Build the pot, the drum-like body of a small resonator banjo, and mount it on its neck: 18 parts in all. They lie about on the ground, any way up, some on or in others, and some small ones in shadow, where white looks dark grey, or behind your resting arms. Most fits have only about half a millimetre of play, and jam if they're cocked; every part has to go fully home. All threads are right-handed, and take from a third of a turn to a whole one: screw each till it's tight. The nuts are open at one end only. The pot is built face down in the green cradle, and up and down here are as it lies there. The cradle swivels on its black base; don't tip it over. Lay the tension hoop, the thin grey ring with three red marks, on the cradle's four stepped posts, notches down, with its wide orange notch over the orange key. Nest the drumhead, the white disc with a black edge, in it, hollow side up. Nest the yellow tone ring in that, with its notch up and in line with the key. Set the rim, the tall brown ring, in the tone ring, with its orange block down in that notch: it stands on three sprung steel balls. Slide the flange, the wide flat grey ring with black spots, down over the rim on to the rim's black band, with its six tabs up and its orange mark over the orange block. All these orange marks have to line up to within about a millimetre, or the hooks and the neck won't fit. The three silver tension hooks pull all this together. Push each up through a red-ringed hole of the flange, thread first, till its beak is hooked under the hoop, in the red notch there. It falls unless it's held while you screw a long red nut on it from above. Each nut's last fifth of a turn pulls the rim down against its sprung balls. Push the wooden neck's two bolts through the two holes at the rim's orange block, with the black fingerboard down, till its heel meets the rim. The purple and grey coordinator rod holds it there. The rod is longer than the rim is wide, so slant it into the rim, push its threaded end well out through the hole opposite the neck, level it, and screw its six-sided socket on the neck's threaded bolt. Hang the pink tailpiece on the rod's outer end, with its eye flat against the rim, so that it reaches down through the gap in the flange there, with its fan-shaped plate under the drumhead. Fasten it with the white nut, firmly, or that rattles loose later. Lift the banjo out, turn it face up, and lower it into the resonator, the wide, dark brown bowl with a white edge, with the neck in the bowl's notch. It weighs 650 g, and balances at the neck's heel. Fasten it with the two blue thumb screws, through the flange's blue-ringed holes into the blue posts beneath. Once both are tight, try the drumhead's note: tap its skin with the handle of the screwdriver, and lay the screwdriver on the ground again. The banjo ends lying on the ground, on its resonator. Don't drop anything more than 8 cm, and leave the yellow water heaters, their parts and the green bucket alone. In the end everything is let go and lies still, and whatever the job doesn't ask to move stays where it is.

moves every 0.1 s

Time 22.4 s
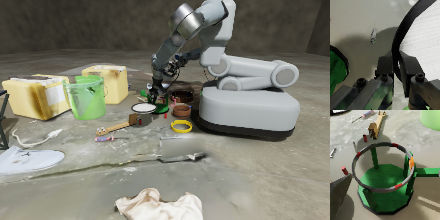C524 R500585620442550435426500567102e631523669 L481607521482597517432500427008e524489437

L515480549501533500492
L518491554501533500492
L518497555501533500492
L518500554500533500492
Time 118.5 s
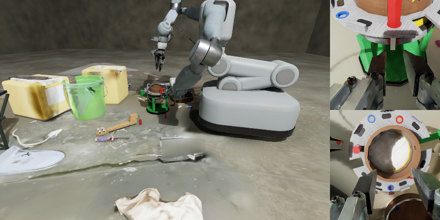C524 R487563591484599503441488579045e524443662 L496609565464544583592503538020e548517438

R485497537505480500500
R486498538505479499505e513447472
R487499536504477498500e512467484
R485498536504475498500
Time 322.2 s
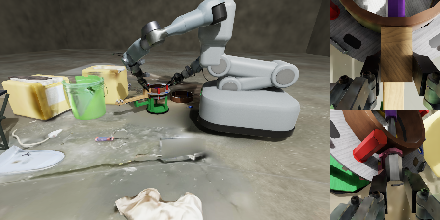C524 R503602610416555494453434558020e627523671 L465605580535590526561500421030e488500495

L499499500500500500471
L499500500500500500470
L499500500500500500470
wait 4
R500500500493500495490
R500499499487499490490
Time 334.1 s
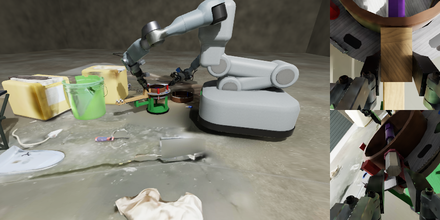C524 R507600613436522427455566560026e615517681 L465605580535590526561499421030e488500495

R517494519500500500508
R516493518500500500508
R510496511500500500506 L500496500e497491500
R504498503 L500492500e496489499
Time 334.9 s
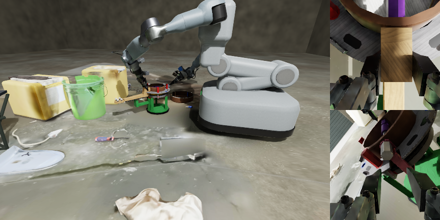C524 R512598618436522427455566560033e617512684 L464601578534591525562498421030e487496494

L503482507
L502484506
L502486505
L502487505e497488501
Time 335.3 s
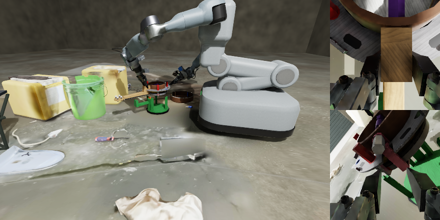C524 R512598618436522427455566560033e618512684 L464596579534590525562499421030e487493492

L502488506e496487502
L502489504
L503489504
L503491505
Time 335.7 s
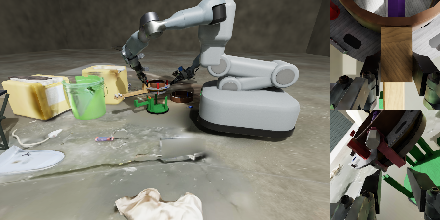C524 R512598618436522427455566560033e618512684 L464593579534591525562499421030e486490492

L502494505
L502496505
L503496505
L503496505
L502497504
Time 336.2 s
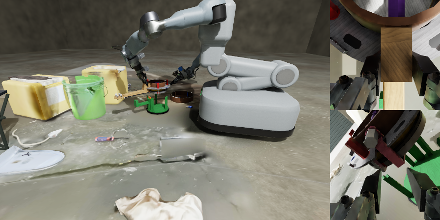C524 R512598618436522427455566560033e618512684 L465593579534590526561499421030e486490492

L501497504
L501497504
L501497504
L502497504
L502497504
L501497503
L501498503
L501498503
L501498503
L501498503
L501498503
L501498502
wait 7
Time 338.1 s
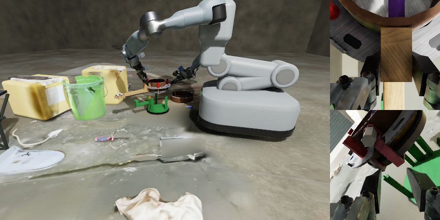C524 R512598618436522427455566560033e617512684 L465592580535590526561499421030e486489491

R499487505501495500513 L503493502505504505490
R498474509502490500513 L507486505511508509490
R493465513503488501514 L511481506513510510490
R493464511503487502507 L514481508514511510490
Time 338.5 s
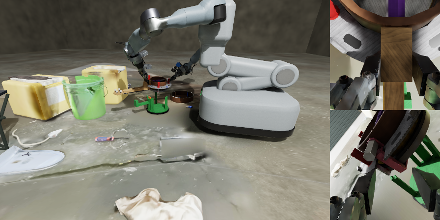C524 R512590621444524420448565556046e615506688 L466588581528590534554515417030e487487483

R495477506502492501500 L511488505509507507490
R493477506502492501500 L510488505509507506490
R494471504502488500500 L509485507511509509490
R491476506502492502500 L507488505508506507490
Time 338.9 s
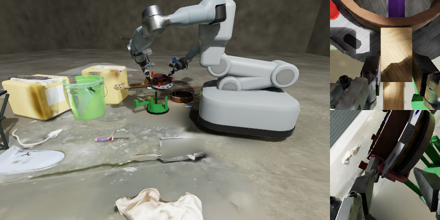C524 R509578624457526413439563548049e611501691 L470582583521587545540534415030e491485474

R488476504502492502500e493501502 L509489505509506507490
R491473500502489500500 L510487507512508509490
R485475504501493502500 L509491504509506506490
R487476503502492502500 L511492506509507506490
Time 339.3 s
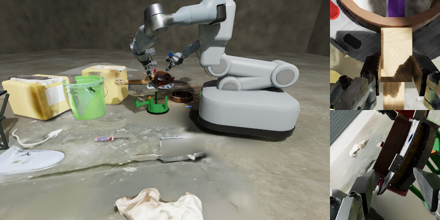C524 R506569624467526409433561542049e607501692 L472578585517583553530547417030e494485468

R489474502502489500500 L510490507512509509490
R487476502501493501500 L509492504509506506490
R486478502502493501505 L511493505509506506490
R489475501502489500505 L511491508512509509490
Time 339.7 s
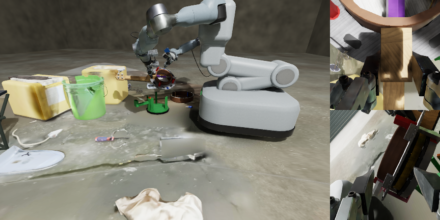C524 R503559625481529406428561533052e601503693 L475575587513576563513562423030e498486461

R488479502501494502500 L513491507514510510490e515513483
R493493502 L514493507515510510490e515514484
R499502500 L514495508515510509490
Re496494503 L514495508515510509490
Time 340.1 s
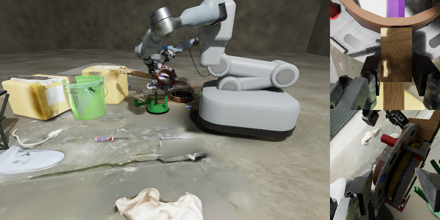C524 R501555625484529406426560531054e598503693 L479572590512564576491577437030e503490456

Re496492504 L514496507514510510490
R500502501 L513496506514509510490
L514495507515509510490
L513495507515510510490
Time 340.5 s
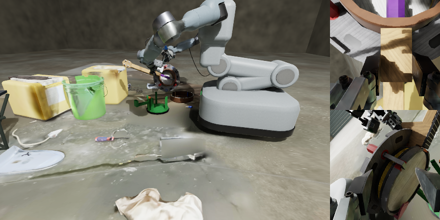C524 R501555625484529406426560531054e597502693 L483570592514552584472584453030e506494453

L511497506514509510490
L510496507514509510490
L512496507515510509490e498508506
Re497494503 L512497507515510509490
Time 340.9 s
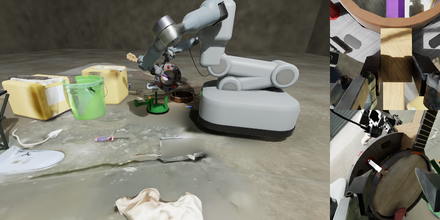C524 R501555625484529406426560531054e597501693 L487568595520534592451585479030e507498454

Re496493503 L512499505513509510490
L512498505514509510490
L513496506515510510490
L512498506514510510490
